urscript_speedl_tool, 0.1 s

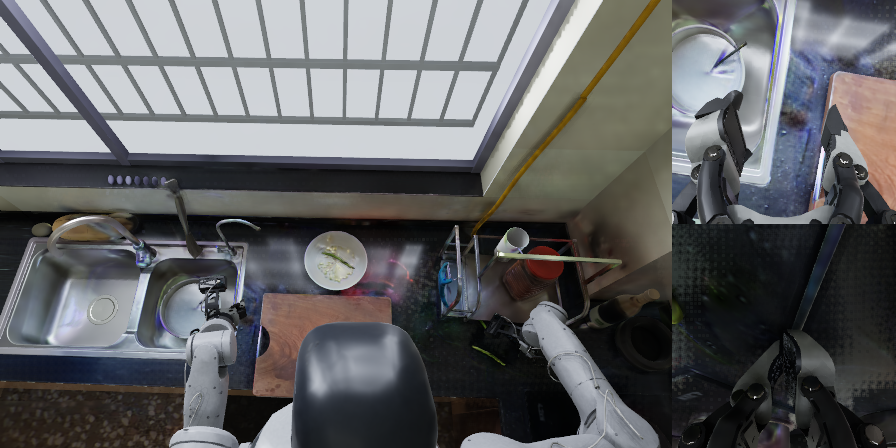R 555 1314 215, 14 99 -10, 59 0 80, 0. L -306 1176 324, -8 76 64, 99 0 12, 59. Camera 1516, -1 90 44, 100 1 0

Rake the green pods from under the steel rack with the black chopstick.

speedl(in_tool([-0.001, 0.002, 0.004, 0.00, 0.00, 0.00]), a=5) # right
rq_move(254) # right
speedl(in_tool([0.000, 0.000, 0.000, 0.00, 0.00, 0.00]), a=5) # left
rq_move(128) # left
